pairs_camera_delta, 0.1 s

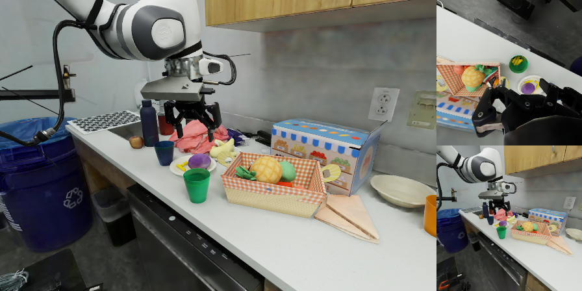R -62 -17 614, 7 86 50, -94 -12 32, 87. Camera 403, -2 -93 -38

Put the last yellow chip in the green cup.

position x=-1 y=-2 z=-1 rotation rx=+0.0 ry=-0.1 rz=+0.1 grip=+1
